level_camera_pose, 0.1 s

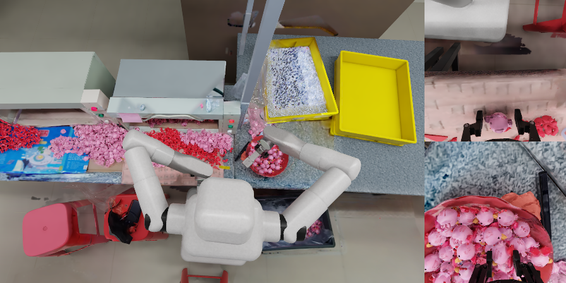R 275 1214 334, 0 100 0, -67 0 75, 31. L -73 1255 218, -11 99 9, -99 -11 -4, 49. Camera 1277, 0 95 32, 100 -1 0
R569803333500600500433500575031 L482814304489599509401489496049

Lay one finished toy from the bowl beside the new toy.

R569802333500600500433500575024 L482812304489599509401489496050
